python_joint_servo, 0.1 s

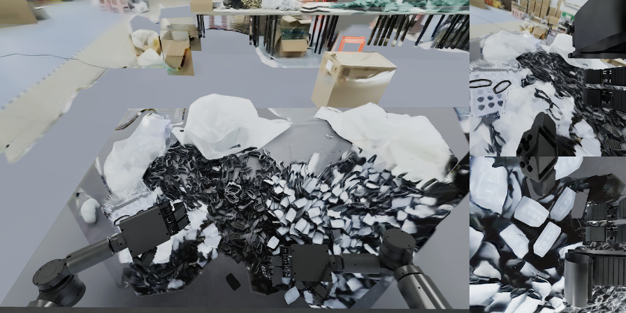R joints -91 101 -83 75 69 -86 50, 316 -187 52, 17 2 -98, -52 -85 -11, 61, tips -59 -56 143, -75 -126 141, -51 -144 139, -6 -90 63. L joints -72 -77 -94 94 -109 -62 -28, 414 221 182, 52 21 -83, 72 -63 29, 58, tips -58 78 132, -67 142 127, -45 167 130, -11 105 32. Torso joints 161. Base. Camera 56 -1 831, 71 0 -70, 0 -100 0
right.servo_j([-1.580, 1.771, -1.443, 1.313, 1.196, -1.507, 0.876])
right.gripper.move(0.061)
right.move_thumb(-0.059, -0.056, 0.143)
right.move_index(-0.075, -0.126, 0.141)
right.move_middle(-0.051, -0.144, 0.139)
right.move_ring(-0.006, -0.090, 0.063)
left.servo_j([-1.262, -1.338, -1.643, 1.644, -1.899, -1.087, -0.490])
left.gripper.move(0.058)
left.move_thumb(-0.058, 0.078, 0.132)
left.move_index(-0.067, 0.142, 0.127)
left.move_middle(-0.045, 0.167, 0.130)
left.move_ring(-0.011, 0.105, 0.032)
torso.move(0.161)
base.move(0.000, 0.000, 0.000)

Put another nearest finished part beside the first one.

right.gripper.move(0.062)
right.move_thumb(-0.059, -0.057, 0.142)
right.move_ring(-0.006, -0.090, 0.064)
left.gripper.move(0.060)
left.move_thumb(-0.057, 0.078, 0.132)
